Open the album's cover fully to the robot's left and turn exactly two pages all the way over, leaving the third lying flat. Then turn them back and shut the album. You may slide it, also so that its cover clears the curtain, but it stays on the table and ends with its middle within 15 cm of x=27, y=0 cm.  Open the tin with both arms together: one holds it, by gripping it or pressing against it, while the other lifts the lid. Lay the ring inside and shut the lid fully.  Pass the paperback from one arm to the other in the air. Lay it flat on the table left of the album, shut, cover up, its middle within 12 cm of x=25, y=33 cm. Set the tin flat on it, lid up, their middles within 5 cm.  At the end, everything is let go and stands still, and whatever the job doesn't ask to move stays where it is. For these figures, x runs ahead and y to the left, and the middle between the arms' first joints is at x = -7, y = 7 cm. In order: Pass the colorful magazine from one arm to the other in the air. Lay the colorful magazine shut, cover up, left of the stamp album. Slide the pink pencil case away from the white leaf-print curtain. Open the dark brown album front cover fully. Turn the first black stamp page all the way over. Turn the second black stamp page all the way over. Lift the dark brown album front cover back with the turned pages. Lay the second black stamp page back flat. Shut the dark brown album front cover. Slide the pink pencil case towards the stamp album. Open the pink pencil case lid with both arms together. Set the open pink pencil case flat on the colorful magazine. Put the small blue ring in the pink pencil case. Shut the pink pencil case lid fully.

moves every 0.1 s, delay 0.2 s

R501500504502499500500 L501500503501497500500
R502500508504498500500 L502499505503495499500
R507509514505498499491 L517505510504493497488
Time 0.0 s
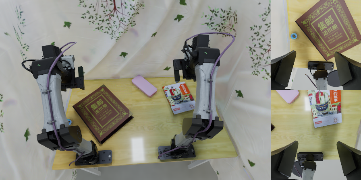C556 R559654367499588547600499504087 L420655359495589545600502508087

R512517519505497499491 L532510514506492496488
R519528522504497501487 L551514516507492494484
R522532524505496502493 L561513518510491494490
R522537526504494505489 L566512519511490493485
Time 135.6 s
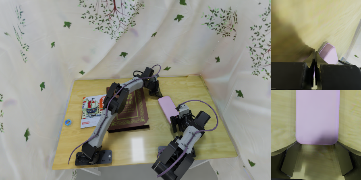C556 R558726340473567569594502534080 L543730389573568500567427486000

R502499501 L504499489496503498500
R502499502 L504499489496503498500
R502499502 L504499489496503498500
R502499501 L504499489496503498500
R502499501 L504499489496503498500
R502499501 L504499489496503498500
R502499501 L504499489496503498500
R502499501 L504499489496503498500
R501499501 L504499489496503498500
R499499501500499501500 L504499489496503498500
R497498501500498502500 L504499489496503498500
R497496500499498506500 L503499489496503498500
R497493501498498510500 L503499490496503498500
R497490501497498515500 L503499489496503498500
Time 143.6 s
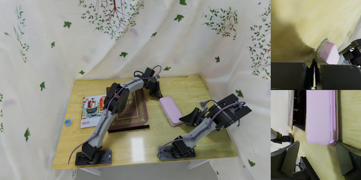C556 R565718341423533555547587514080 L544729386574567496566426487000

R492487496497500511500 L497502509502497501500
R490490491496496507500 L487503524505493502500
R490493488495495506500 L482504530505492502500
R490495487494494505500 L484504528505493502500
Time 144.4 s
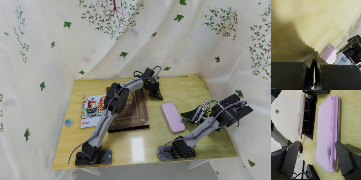C556 R565714346425521563536593512080 L543730385574567493566426490000

R495501492497496501500 L505499499
R496501494498497500500 L504499499
R497501497 L502499499
R498501498
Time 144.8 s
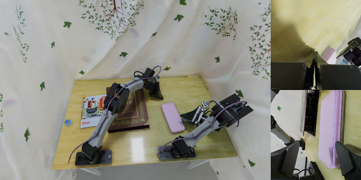C556 R564713343422521559533594511080 L544730385574567495566426488000

hold
hold
hold
hold
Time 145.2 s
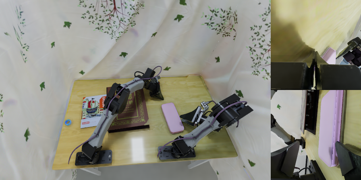C556 R563713342421521557533594511080 L544730385574567495566426487000

hold
R501498501500501501500 L499499499499500500500
R501496500 L498498498
R501490499498500501500 L497494500498500501500
R501485498497499501500 L495489502
R497482493495493496500 L493484508498499501500
R494481489493488491500 L491482513
R488485483491481482500 L489486515499499501500
R485490478488477477500 L487491513498499501500
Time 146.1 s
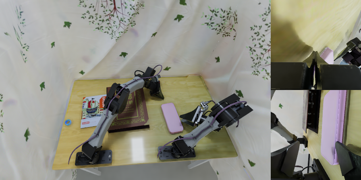C556 R562711341419523554532594509080 L545727386574567495566426487000

R486499474487476472500 L489497506497500501500
R490507472486477468500 L492499501
R499515473488481464500 L495498497
R506519476490485460500 L496497496
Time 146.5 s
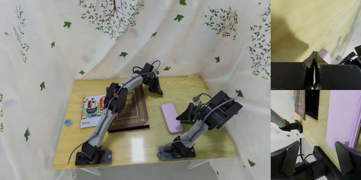C556 R556707335415545528549586511080 L543724392575567498566426488000

R514522480494489457500 L497496497
R520523486497493455500 L497495498
R526522492502497454500 L497495498
R530521498507501453500 L497496497
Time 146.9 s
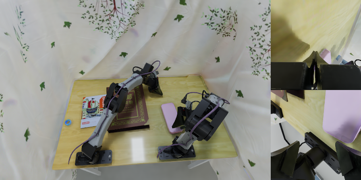C556 R552710326430571506571569515080 L542725392574567497566426489000

R530519504512504455500 L497499498
R529516509516506458500 L498500498
R525512514518506467500
R521508517518506474500
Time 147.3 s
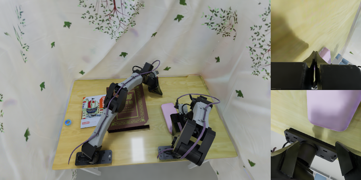C556 R555716319464593501591535522080 L542724392574567496566426488000

R518504518514505482500
R514501517511505488500
R513499517509504492500
R511498517509503494500
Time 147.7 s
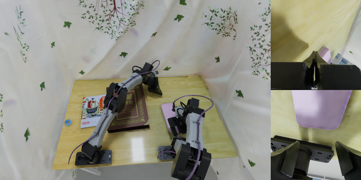C556 R558720318490599511597508524080 L542724391574567495566426489000

R510498518509502495500
R510498518509502495500
R509498517509502496500
R506498514507502497500
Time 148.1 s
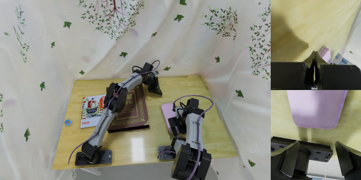C556 R559720318493599512597505522080 L542724391574567495566426489000

R504499510505501498500
R502499506
R501499503
hold
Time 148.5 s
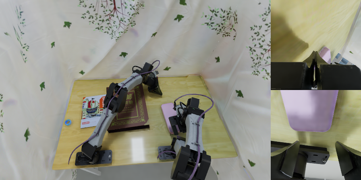C556 R561719321496598517598500521080 L542724391574567495566426489000

hold
hold
R499500501500501500500
R499500501501503500500
R496503502501503500500
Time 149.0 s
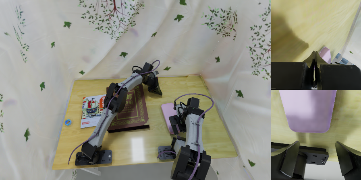C556 R561719322496598518598500521080 L542724391574567495566426489000

R493506502501503500500
R490512501
R490515500500503500500
R493515499
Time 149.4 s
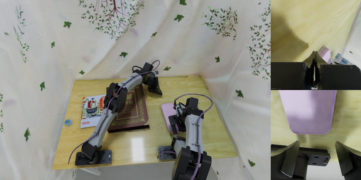C556 R560720322497598519598500519080 L542724391574567495566426489000

R495513499500502500500
R498507501
R499504502
R500502501
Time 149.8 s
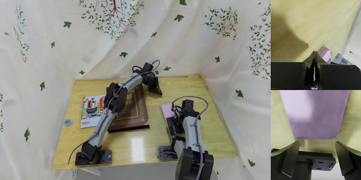C556 R557725321497598518599500517080 L542724391574567495566426489000

hold
R499502499
R499502499
R499502498
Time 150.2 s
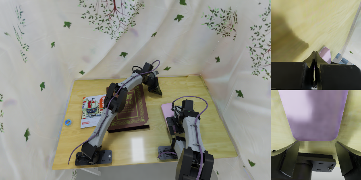C556 R557725322497598519599500516080 L542724391574567495566426489000

hold
hold
hold
hold
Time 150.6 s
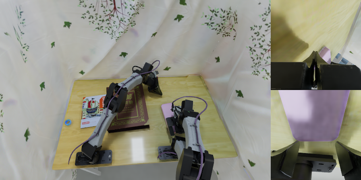C556 R557725322497598519599500517080 L542724391574567495566426489000

R500500502
R500500503501501500500
R500499508
R499499511502500499500
R500499516501497499500
R501497521502495499500
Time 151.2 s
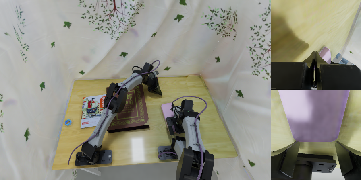C556 R557726322497598519599500517080 L542724391574567495566426489000

R504495526503494500500
R505492532505492499500
R506491535506490499500
R506491536506488500500
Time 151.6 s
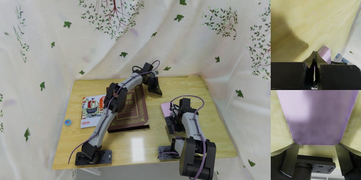C556 R557727324496599514598501520080 L542724391574567495566426489000

R506491535505488500500
R506491535505487500500
R505492533505489501500
R504493531505489501500
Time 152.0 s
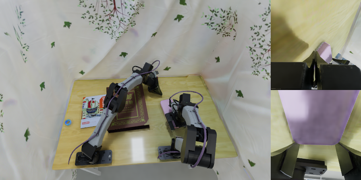C556 R559727331496599513596500528080 L542724391574567495566426489000

R502493525504491502500
R500493520504493502500
R500493513504494503500
R499493508503494503500
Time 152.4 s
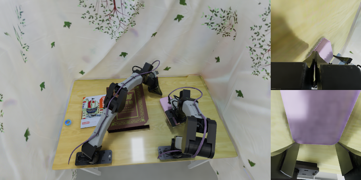C556 R561727336496599513594499535080 L542724391574567495566426489000

R499490506506494505500
R499488504510494508500
R498485505518494511500
R495485503522493513500
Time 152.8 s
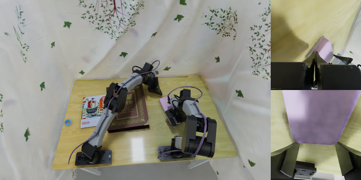C556 R561726337495599515592499538080 L542724391574567495566426489000

R493490502525492515500
R492493504528492515500
R492499504528493515500
R493500507529493513500
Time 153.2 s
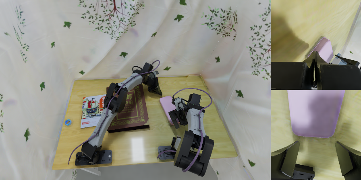C556 R563723336487593534593499537080 L542724391574567495566426489000

R495500508524494511500
R496500508521496508500
R496496511516495505500
R495493511513494503500
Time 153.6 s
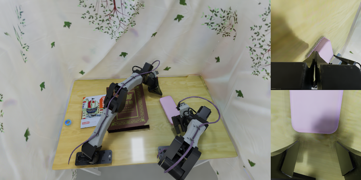C556 R563726334479584551594503534080 L542724391574567495566426489000

R496491512510494501500
R496492510508496501500
R497493509507497501500
R497493508507497502500
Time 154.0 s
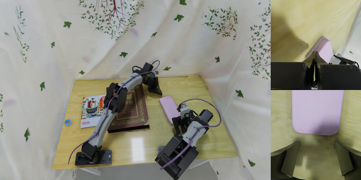C556 R562727334476579557593503535080 L542724391574567495566426489000

R497494506506497502500
R498496504504498501500
R499497503
R500498502
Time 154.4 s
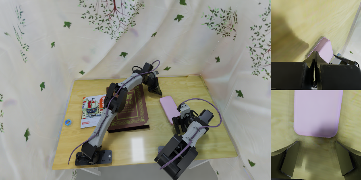C556 R562726336474576560593502538080 L542724391574567495566426489000

hold
hold
hold
R501499502502501500500
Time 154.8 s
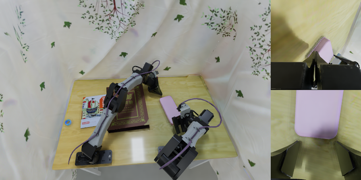C556 R562725336473574561592502538080 L542724391574567495566426489000

R500499503503502501500
R499500503505504502500 L503503500501501500500
R498504501506506504500 L505505499
R497507497506508505500 L508509500501503499500
R497508497505508505500 L509514501501504499500
R497505498503505504500 L510518501501505499500
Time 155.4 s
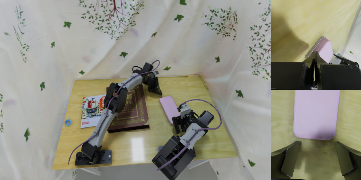C556 R562725337475571566593499536080 L542724391574567495566426489000

R498503500502503503500 L510521497500505499500
R498501500501502503500 L508520494499505499500
R498502499500502503500 L507517493500505499500
R498503498499502503500 L506511496500505499500
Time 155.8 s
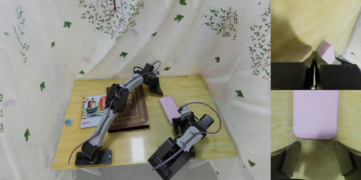C556 R562726337477567570595499532080 L543727393574567495566426487000

R498503498499502503500 L506507497501504498500
R498503498499502502500 L505506497501504498500
R499502499 L504506495500504499500
L504506495500504499500
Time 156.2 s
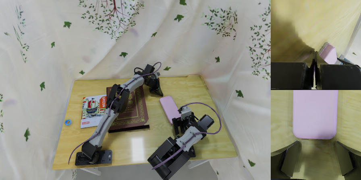C556 R561726337477567571595500531080 L544729392574567495566426486000

L504506495499504499500
L503506495499503499500
L501505496
L499505496
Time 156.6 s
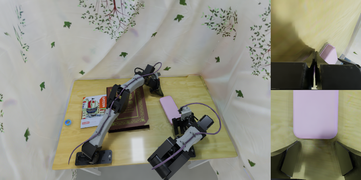C556 R561727337477567571595501530080 L545730392575566494564425484000

L499504497
L499504498
L498504498
L498504499
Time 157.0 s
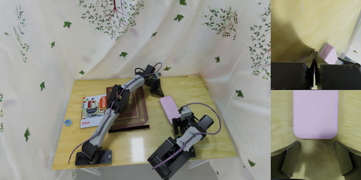C556 R561727337477567571595501530080 L546730392576565492563424483000

L498504499
L498504499
L499504499
L499504500
L499503500
L499503500
L499503500
L499503500
L499503500
L499503500
L499503500
L499503500
R501499501 L499502501
R502499502500502500500 L500501501
R502499505 L501500499500499500500
R502499508 L502498497
R499500510 L503498493
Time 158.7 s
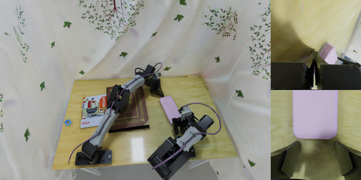C556 R561727337477567571596501529080 L546730391576565492563424483000

R498500510 L503498488
R498501509499501499500 L504497486
R498503506 L504498484501500503500
R500503504 L504497486501501503500
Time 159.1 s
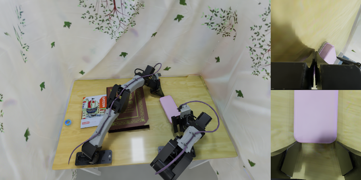C556 R560726340476566571595501531080 L546730391577563492562423485000

R503501503 L504498487500501503500
R503501503 L504498487500501503500
R503500503 L504498487500501503500
R503500503 L504498487500502503500
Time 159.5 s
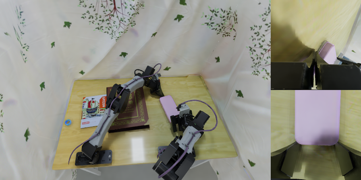C556 R559727340476568570595502530080 L546730390577563493562423485000

R503500503 L504498487500502503500
R503499503 L504498487500501503500
R503499503 L503498488500502503500
R503499503 L504498488
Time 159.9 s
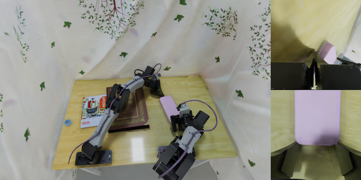C556 R559727340476568570596503529080 L546730390577563493562423484000

R503500502 L503498488499502502500
R503499502 L503498488499502502500
R503499503 L503498488499502502500
R503500502 L504498488499502502500
R502499502501499499500 L504498488499502502500
R500499502502498500500 L504498488499502502500
R500497502501498502500 L503498488499502502500
R499494502501498504500 L504498487499502502500
R498492502500497509500 L503498488499502502500
R498490502499497512500 L503498488499502502500
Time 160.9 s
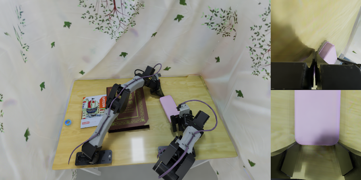C556 R559727341476568570596503529080 L546730390577564494562423484000

R498489502498498515500 L504498488499502502500
R498488501498498516500 L504498488499502502500
R498489501498499514500 L503498488499502502500
R498489501498499512500 L503498488499502502500
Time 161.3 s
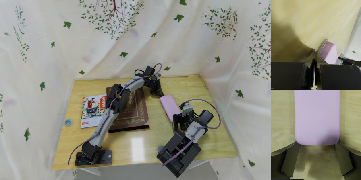C556 R561726341470567568595513529080 L546730390577564494562424484000

R495492499499499509500 L503498488499502502500
R495493499500499507500 L503498488499502502500
R494493498500499506500 L503498488499502502500
R494493499500499505500 L503498488499502502500
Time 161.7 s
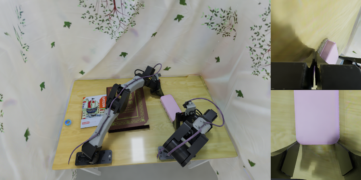C556 R561725342465566567594521528080 L546730390577564494562424484000

R495493499500499505500 L503498488499502502500
R495493499500499505500 L503498488499502502500
R495494499500499505500 L503498488499502502500
R495494500501499504500 L503498488499502502500
R495496500501498503500 L502498489
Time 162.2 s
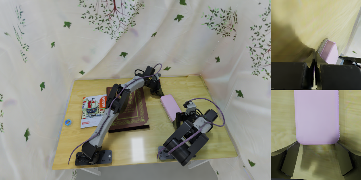C556 R562725342465566566593523527080 L546730390577564494563424484000

R496496501502498502500 L502498490
R497497502 L502499490
R497497502 L502498490498502500500
R498498503 L502499490498502500500
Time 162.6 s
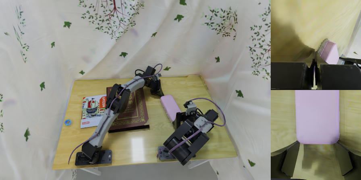C556 R561724341463566566593525528080 L546730390576565495564425483000

R498498503 L502499490498502500500
R499498502 L502499490497502500500
R499498502 L502499490497502500500
R499498502 L502498490497502500500
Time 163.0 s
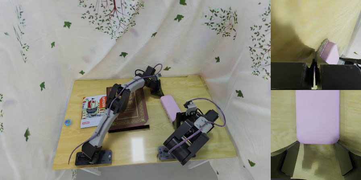C556 R561724341463565566593525528080 L546730390576565496564425483000

R499498502 L502499490497502500500
R499498502 L502499490497502500500
R499498502 L502499491497502500500
R499498502 L502499491497502500500
R499498502 L502499491497502500500
R499499502 L502498491497502500500
R499499502 L502499491497502500500
R497498501501499502500 L502499491497502500500
R495498500500499503500 L502498491497502500500
R494496499499499507500 L502499491497502500500
R494494500499499511500 L502499491497502500500
R495492500498499515500 L502499491497502500500
R495491500497499518500 L502499491497502500500
R495490499496499519500 L502499491497502500500
R495490499495499520500 L502499491497502500500
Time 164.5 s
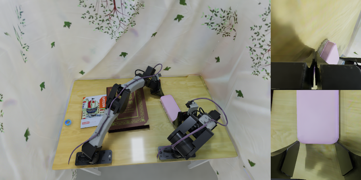C556 R561723341457563565590534527080 L546730390576565496564425483000

R495491499495500520500 L502499491497502500500
R496492498495500520500 L502498491497502500500
R496493499496501517500 L502499491497502500500
R497494499496501515500 L502499491497502500500
